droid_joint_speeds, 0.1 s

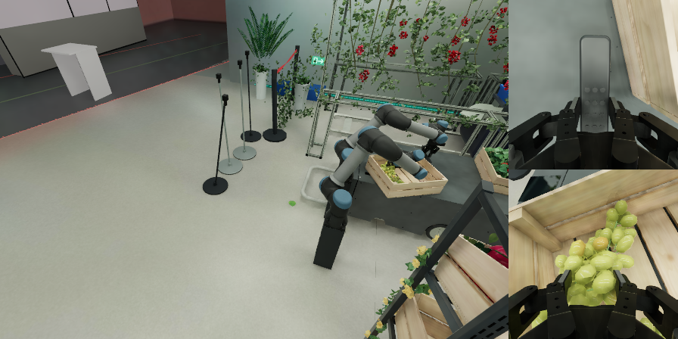R joints -142 -60 96 -128 -53 -62, 329 362 123, -34 49 -80, 94 25 -25, 48. L joints -156 -49 70 -106 -95 101, 617 650 112, -2 -12 -99, -97 -23 5, 34. Camera -110 -1486 1349, -28 72 -63, 93 37 0

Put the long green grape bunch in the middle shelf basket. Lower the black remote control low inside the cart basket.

[0.01, -0.26, -0.24, 0.39, -0.03, 0.20, 0.90, 0.00, -0.12, -0.29, 0.40, 0.00, 0.00, 1.00]
